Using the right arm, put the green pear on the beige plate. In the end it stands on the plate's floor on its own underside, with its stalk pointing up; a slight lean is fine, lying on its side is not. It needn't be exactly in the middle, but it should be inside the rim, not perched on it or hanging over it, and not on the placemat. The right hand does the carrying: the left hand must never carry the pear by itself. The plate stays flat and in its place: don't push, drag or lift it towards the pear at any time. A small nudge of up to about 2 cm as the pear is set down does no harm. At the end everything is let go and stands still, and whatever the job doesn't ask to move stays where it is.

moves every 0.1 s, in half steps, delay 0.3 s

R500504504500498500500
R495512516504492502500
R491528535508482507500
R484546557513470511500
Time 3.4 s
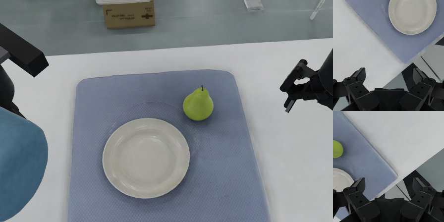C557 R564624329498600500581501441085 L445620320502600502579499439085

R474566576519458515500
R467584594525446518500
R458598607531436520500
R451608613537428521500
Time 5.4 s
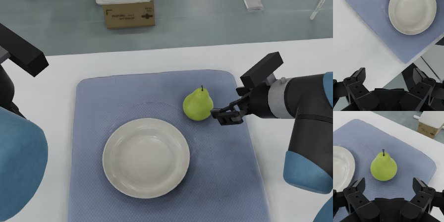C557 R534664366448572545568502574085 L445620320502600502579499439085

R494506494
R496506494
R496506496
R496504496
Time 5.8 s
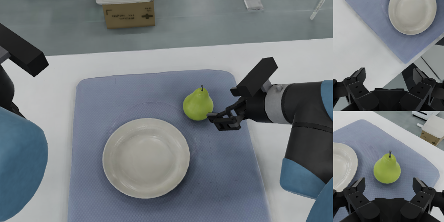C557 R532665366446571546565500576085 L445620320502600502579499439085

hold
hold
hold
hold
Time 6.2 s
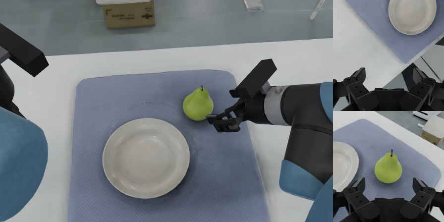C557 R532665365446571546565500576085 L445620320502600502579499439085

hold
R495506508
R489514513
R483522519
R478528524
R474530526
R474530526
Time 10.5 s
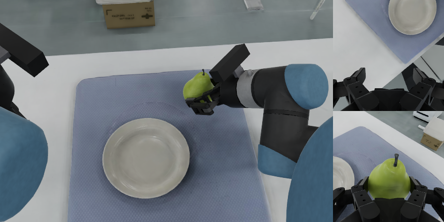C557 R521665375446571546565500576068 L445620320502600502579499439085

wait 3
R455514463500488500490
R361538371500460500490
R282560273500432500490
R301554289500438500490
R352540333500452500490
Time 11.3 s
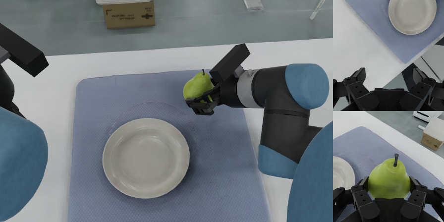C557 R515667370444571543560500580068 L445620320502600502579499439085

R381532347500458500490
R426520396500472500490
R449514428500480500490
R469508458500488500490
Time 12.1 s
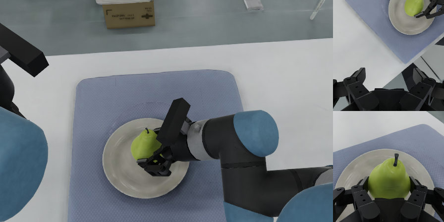C557 R490674341434571525535500594068 L445620320502600502579499439085

hold
hold
hold
hold
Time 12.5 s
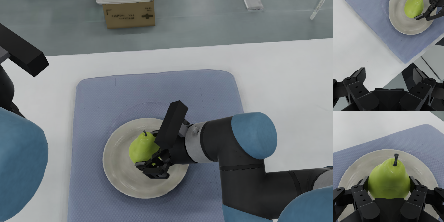C557 R489674340434571524535500594068 L445620320502600502579499439085

hold
R500506502
R500512502
R500516502
R500520500
R500520500
R500518500
R500514500500500500517
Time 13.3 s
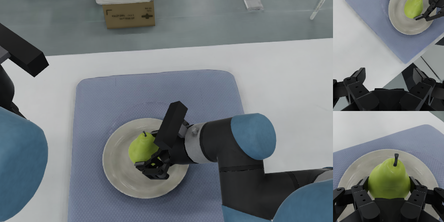C557 R489675340434571524535500594068 L445620320502600502579499439085

R500512498500500500517
R500510498500500500517
R500508498500500500517
R500506498500500500517
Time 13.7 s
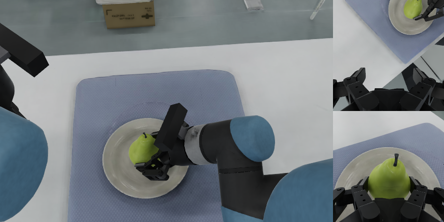C557 R489676340434571525535500594068 L445620320502600502579499439085

R500504500
R506498496
R512492495
R519482493
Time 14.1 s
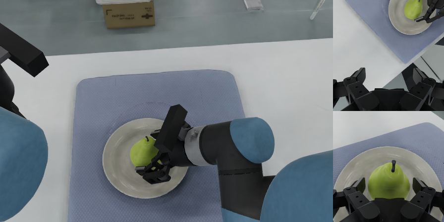C557 R489677340434571525535499594085 L445620320502600502579499439085

R527474492
R531468490
R533464490
R535464489
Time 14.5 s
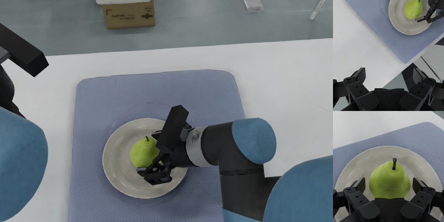C557 R491676339434571525535500594085 L445620320502600502579499439085

R535462489
R529470492
R529470492
R529468492
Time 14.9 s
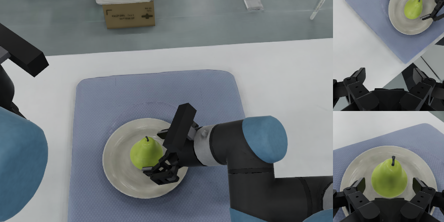C557 R495671338434571525534500594085 L445620320502600502579499439085

R529466490
R531462490
R533462488
R533462488
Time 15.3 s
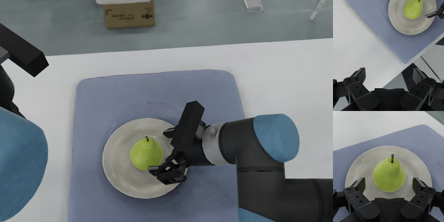C557 R498668337434571525534500594085 L445620320502600502579499439085

R527468492
R521476494
R512486497
R508490499
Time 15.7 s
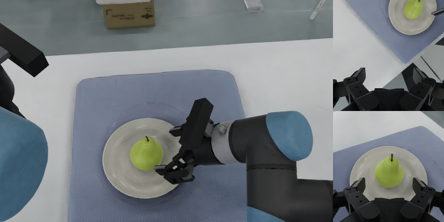C557 R501664336434571525534500594085 L445620320502600502579499439085

R504494500
R504496500
R502498502
R502498502
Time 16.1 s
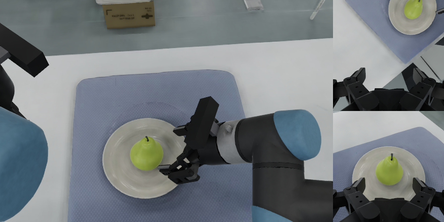C557 R502663335434571525535500594085 L445620320502600502579499439085

hold
hold
hold
hold
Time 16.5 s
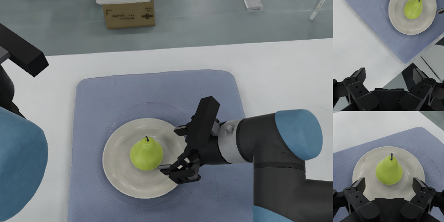C557 R503662335434571525535500594085 L445620320502600502579499439085

hold
hold
hold
hold
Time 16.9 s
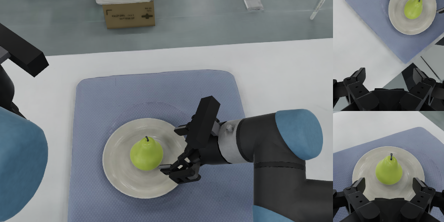C557 R503662335434571525535500594085 L445620320502600502579499439085

hold
hold
hold
hold
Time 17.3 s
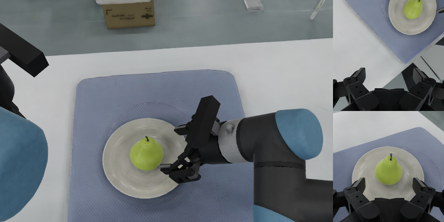C557 R503662335434571525535500594085 L445620320502600502579499439085

hold
hold
hold
hold
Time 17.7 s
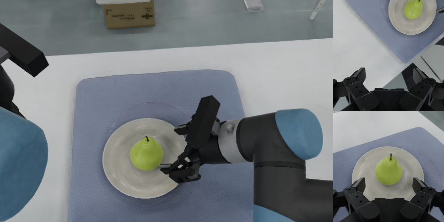C557 R503662335434571525535500594085 L445620320502600502579499439085

done
